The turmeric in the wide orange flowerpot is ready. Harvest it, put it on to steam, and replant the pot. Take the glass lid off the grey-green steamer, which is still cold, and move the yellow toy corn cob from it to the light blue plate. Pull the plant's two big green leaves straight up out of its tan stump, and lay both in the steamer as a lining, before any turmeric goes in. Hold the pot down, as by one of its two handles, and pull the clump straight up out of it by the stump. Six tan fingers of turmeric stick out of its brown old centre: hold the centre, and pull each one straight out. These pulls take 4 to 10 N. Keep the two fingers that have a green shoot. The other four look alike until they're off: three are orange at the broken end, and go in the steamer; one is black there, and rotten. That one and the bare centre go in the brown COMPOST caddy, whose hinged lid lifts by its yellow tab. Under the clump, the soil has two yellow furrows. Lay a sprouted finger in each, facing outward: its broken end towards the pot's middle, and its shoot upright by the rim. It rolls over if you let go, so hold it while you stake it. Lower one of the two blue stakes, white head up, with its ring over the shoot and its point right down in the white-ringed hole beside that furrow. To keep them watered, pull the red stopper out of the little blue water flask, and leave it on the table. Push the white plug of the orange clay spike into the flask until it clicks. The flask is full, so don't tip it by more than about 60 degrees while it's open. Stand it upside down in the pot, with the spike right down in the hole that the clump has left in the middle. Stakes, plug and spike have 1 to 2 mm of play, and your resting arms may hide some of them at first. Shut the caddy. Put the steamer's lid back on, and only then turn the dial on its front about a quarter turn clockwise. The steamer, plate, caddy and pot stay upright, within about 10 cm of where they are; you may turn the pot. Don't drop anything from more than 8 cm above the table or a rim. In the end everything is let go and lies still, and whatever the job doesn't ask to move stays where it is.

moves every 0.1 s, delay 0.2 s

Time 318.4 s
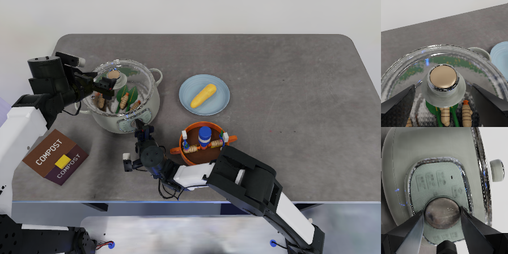C562 R455662341453513587518405524039 L438629363532553579593500463063

R500501499489503521500
R500501499489503522500
R500501499489503522500
R500501499489503522500
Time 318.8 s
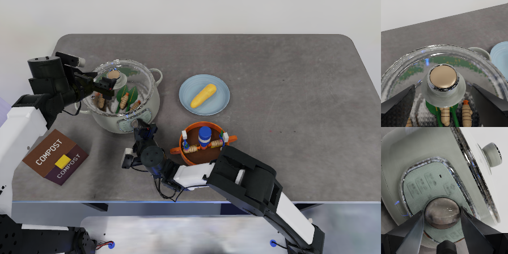C562 R456661341453513587539414534039 L438629363532553579593500463063

R500501499489503521500
R500501499489503521500
R500501499488502521500
R500501499488502521500
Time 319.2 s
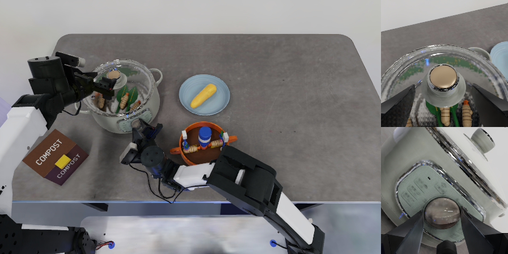C562 R456661341453513587562435543039 L438629363532553579593500463063

R500501499489503521500
R500501499489502521500
R500501499489502521500
R500501499489502521500
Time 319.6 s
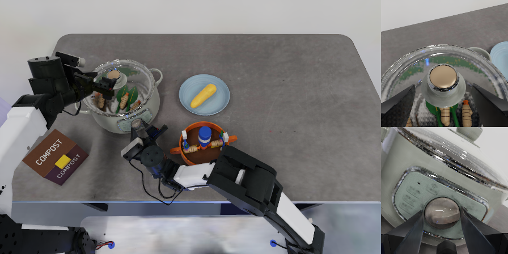C562 R456661341453513587578459548039 L438629363532553579593500463063

R500501499489502521500
R500501499490502519500
R500501499491502517500
R500501499493501512500
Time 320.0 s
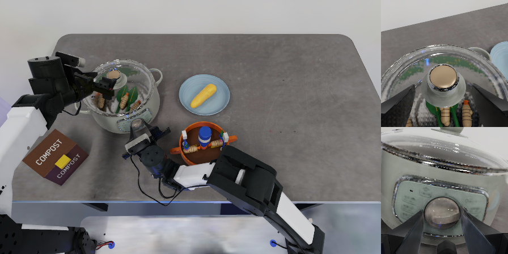C562 R456661342453512587586486548039 L438629363532553579593500463063

R500501499495501508500
R500501499497500504500
hold
hold
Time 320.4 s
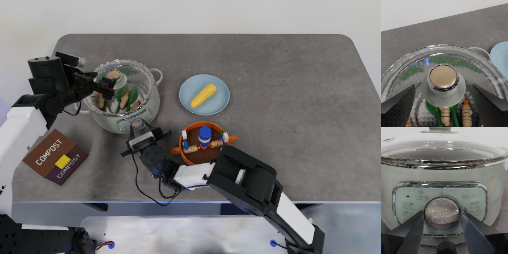C562 R456661342453512587588502547039 L438629363532553579593500463063

hold
hold
hold
hold
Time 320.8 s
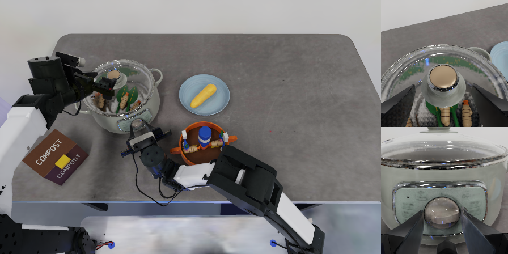C562 R456661342453512587588503547039 L438629363532553579593500463063

hold
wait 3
R499501499500500500518
R499501499500500500517
R499499500500500501511
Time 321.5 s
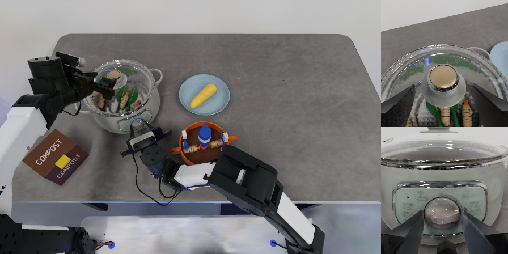C562 R456661341453513587588503547042 L438629363532553579593500463063

R501498502
R501498502
R501498502
R501498502
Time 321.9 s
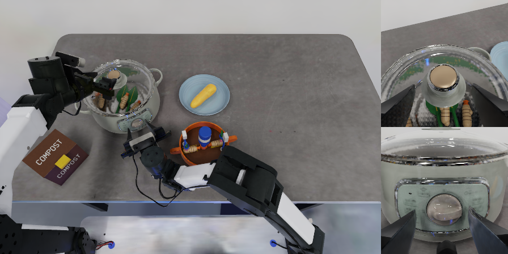C562 R456662341452514587588503548056 L438629363532553579593500463063

R502498498
R503498495
R506497488
R508495483
R506495486
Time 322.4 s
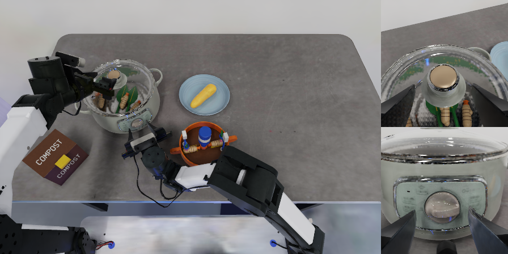C562 R457662340452514587588503548056 L438629363532553579593500463063

R505495489
R505496490
R505496491
R504496492
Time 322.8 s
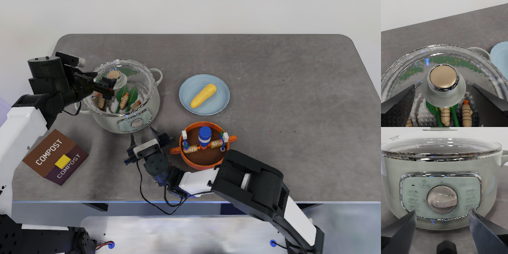C562 R460661335452513587588503548056 L438629363532553579593500463063

R504496492
R503496492
R503496492
R503496494
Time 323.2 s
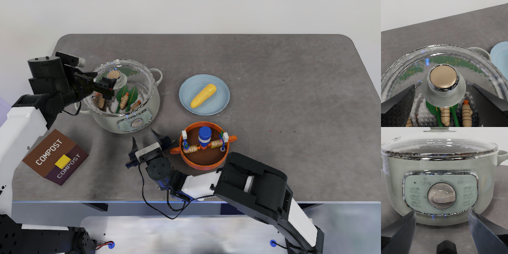C562 R461661332452513587588503548056 L438629363532553579593500463063

R501497497
R500498499
R500498499
R500498499
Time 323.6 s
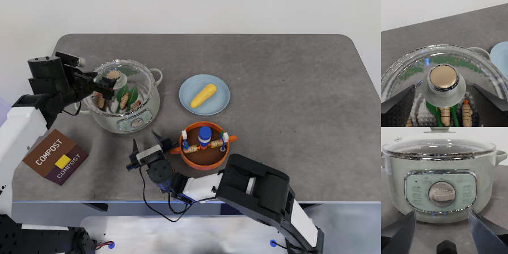C562 R462660331452513587588504548056 L438629363532553579593500463063

R500498499
R500498499
hold
hold
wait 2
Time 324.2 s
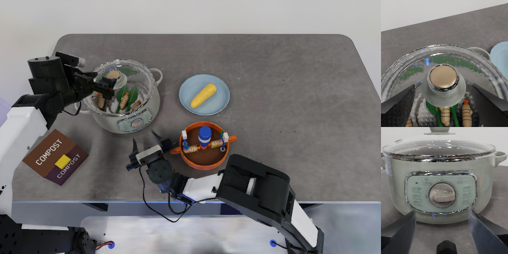C562 R462660331452513587588504548056 L438629363532553579593500463063

hold
hold
hold
hold
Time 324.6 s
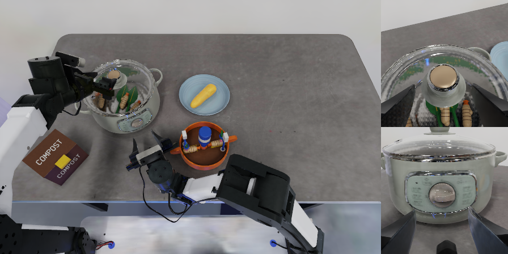C562 R462660330452513587588504548056 L438629363532553579593500463063

hold
hold
hold
hold
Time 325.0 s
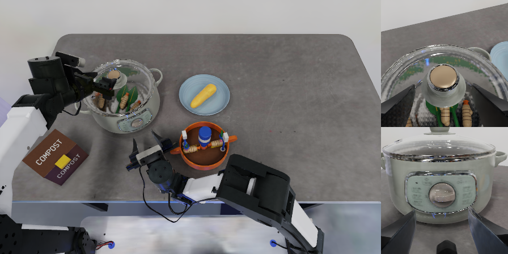C562 R462660330452513587588504548056 L438629363532553579593500463063

hold
hold
hold
hold
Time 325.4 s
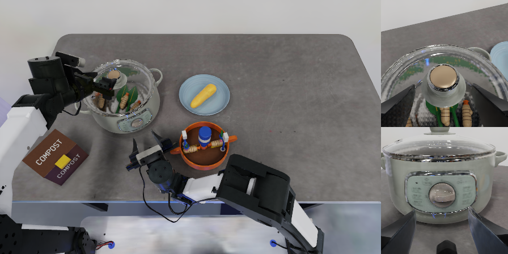C562 R462660330452513587588504548056 L438629363532553579593500463063

done
